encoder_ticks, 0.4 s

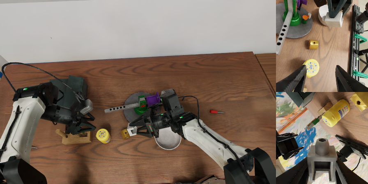R joints 21 87 45 -11 -62 78, 247 3 170, -5 93 -37, -60 -33 -73, 36. L joints 8 96 79 -89 46 83, 263 166 214, -8 -74 -67, -91 -22 35, 45. Camera 55 -3 819, 48 -3 -88, -6 -100 -1
2286,3038,2557,1927,1338,2940,36,2144,3141,2950,1040,2575,2988,45

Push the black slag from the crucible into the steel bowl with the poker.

2202,3036,2695,1543,1465,2716,24,2189,3109,3017,1025,2328,2944,44
